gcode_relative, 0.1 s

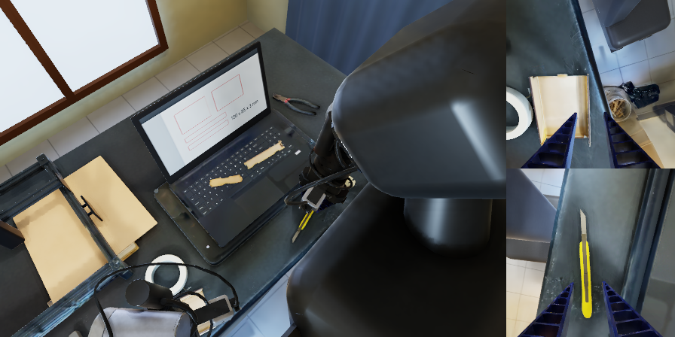R 193 -154 38, -5 34 -94, 99 15 0, 39. L 188 263 68, -7 -16 -99, -93 37 1, 37. Camera 71 207 845, 34 -37 -87, -73 -68 0

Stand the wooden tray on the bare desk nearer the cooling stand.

T1 G91 G1 X13.0 Y4.7 Z18.0 A0.7 B-0.1 C-2.8 S40.1
T2 G91 G1 X1.2 Y-3.5 Z-13.8 A-0.2 B-0.4 C0.1 S30.0
